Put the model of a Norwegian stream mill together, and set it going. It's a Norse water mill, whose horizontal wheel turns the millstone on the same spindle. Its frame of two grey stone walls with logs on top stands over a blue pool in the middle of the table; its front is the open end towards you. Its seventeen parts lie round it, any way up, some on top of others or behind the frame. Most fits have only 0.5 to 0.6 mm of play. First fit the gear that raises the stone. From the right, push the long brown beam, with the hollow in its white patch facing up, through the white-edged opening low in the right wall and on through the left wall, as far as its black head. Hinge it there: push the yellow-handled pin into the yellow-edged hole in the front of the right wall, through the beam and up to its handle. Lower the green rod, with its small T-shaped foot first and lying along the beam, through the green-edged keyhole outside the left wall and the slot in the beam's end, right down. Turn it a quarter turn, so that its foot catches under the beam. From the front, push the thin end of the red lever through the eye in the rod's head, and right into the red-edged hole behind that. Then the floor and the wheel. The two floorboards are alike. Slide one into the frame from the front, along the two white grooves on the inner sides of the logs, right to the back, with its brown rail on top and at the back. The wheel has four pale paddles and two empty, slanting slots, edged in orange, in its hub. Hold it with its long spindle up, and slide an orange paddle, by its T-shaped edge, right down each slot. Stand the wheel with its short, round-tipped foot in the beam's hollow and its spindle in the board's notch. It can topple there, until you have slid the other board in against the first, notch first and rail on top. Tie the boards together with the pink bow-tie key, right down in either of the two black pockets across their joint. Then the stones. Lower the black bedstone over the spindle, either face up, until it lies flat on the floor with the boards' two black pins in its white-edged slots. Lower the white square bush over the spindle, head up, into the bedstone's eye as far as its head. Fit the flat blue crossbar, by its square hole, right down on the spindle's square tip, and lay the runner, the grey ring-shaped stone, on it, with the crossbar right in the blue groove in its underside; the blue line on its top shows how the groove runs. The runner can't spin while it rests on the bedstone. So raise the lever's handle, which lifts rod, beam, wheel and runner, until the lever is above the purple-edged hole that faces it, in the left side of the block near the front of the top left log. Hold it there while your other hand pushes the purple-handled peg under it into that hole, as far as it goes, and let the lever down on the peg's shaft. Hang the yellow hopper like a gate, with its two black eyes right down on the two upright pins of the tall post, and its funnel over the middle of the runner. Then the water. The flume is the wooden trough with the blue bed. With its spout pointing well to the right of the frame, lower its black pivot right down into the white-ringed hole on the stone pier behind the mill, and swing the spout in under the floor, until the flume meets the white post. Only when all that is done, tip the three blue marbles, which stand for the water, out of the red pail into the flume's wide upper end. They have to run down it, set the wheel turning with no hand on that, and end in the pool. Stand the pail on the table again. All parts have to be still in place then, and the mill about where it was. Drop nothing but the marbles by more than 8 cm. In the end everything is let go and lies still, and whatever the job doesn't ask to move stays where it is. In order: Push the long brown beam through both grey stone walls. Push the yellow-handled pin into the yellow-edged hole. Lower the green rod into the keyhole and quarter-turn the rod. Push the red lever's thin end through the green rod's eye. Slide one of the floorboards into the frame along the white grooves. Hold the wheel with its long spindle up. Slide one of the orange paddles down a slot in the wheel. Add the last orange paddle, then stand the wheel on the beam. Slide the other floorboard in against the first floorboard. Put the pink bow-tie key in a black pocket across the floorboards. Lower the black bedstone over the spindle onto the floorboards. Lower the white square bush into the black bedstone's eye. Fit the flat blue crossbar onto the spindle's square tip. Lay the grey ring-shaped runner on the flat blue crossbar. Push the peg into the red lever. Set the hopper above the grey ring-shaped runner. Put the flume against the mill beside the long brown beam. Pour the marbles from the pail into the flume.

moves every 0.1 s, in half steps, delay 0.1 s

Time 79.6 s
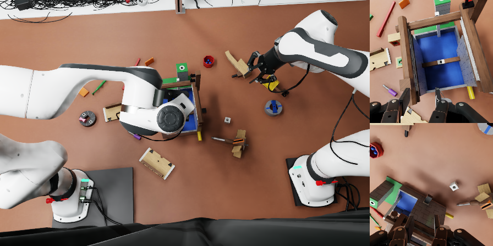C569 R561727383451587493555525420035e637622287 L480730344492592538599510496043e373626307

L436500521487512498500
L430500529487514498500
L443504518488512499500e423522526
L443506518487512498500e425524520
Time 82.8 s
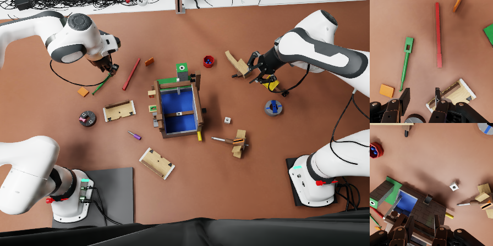C569 R561727383451587493555525420035e637622287 L409747404494599510592509461043e325648320

L495550560496514492500
L490558566493514493500
L500550556494512491500
L503554558494512491500
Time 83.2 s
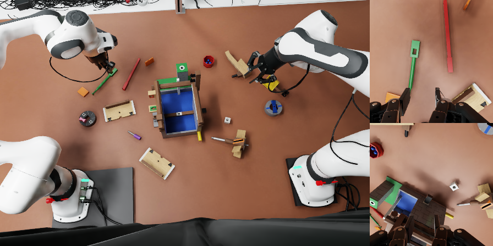C569 R561727383451587493555525420035e637622287 L403754411494600506590508457043e325652324

L502560560496512492500
L500568566496514492500
L506558558497512490500
L510562556497512490500
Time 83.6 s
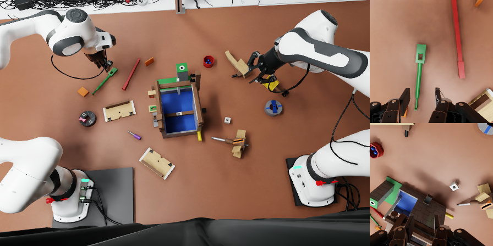C569 R561727383451587493555525420035e637622287 L398762418495600503588506452043e325657330

L512562552497510490500
L513560551497510490500
L515556548499510492500
L520538541501508491500
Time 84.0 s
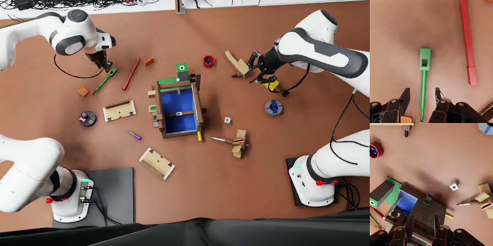C569 R561727383451587493555525420035e637622287 L395771422496600499586503449043e325663335

L522532535501506491500
L522528531503506492500
L521526529502506494500
L522524528503506495500
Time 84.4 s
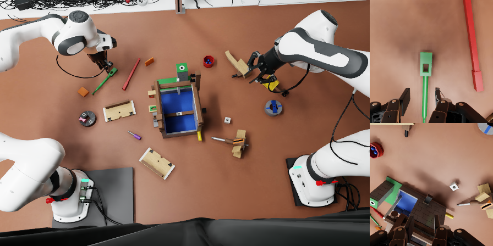C569 R561727383451587493555525420035e637622287 L395776424497600497585501447043e325668338

L522522528503506495500
L522522528503506495500
L522522528505506493500
L520520527505506493500
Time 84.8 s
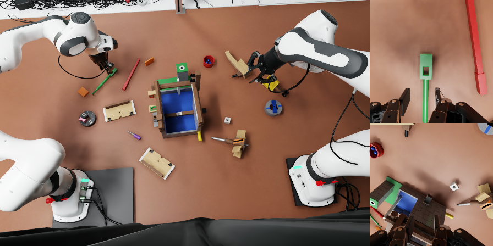C569 R561727383451587493555525420035e637622287 L395779425497600496584501446043e325670340

L520514527505504493500
L522508525505504493500
L522504525505502493500
L521502522506502495500
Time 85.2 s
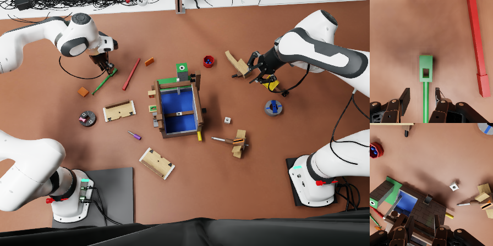C569 R561727383451587493555525420035e637622287 L395781426497600496584500445043e325671341

L521502522505504496500
L521502522505504496500
L516502519
L511500512
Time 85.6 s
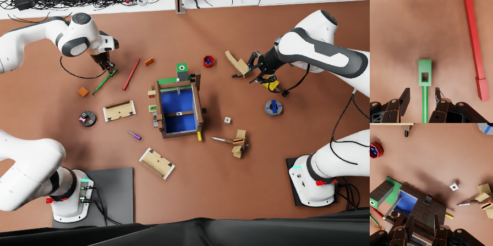C569 R561727383451587493555525420035e637622287 L396781427499600497583500444043e326671341

L503498507
hold
L496498499
L497498498
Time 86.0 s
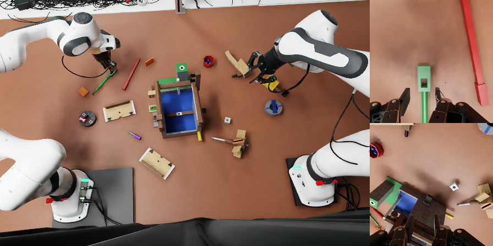C569 R561727383451587493555525420035e637622287 L398782429499600498583500444043e327672342

L498498496
L498498496
L498498496
L498498496
L498498496
L498498496
L496504495
L496510495
L496520495
L499528494
L502532494
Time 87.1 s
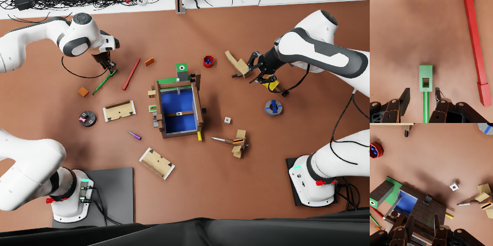C569 R561727383451587493555525420035e637622287 L396783429499600498583500444043e327672342

L505532496
L508528499
L510526500
L509526501
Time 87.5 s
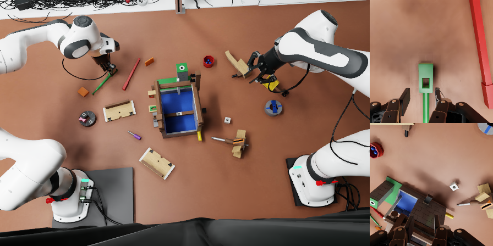C569 R561727383451587493555525420035e637622287 L396786428499600497583499444043e327672343

L509524501
L510526502
L510526502
L512522504
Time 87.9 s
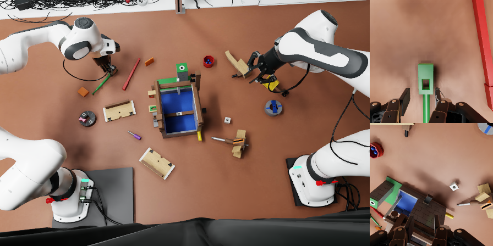C569 R561727383451587493555525420035e637622287 L395788428498600497583500444043e327673343

L512518504
L512516504
L512514504
L512514504
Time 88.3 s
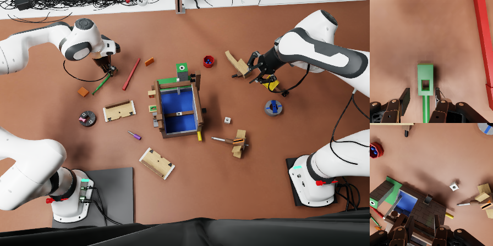C569 R561727383451587493555525420035e637622287 L395789428498600497583500444043e327673344

L512512504
L510508502
L507504505
L502498504
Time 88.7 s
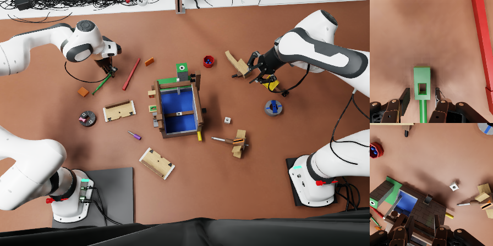C569 R561727383451587493555525420035e637622287 L397791428499600498582500443043e327675344

L499494504
L499494504
L499494502
hold
